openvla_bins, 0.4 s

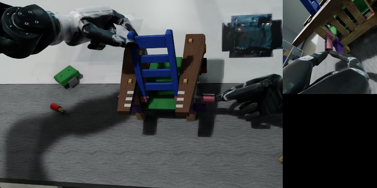R 155 7 796, -93 24 29, 26 -12 96, 3, tips 3 96 171, 6 125 181, -7 91 119, -28 92 121, -46 95 119. L -12 -103 739, 91 40 7, 23 -65 72, 13, tips 14 109 162, 16 147 169, 22 103 108, 41 105 108, 58 110 105. Camera 720, -19 -61 -77

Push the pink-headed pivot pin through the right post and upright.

127 128 128 128 128 128 5 128 128 128 128 128 128 128 128 128 128 128 128 128 128 128 128 128 128 128 128 128 0 128 128 128 128 128 128 128 128 128 128 128 128 128 128 128
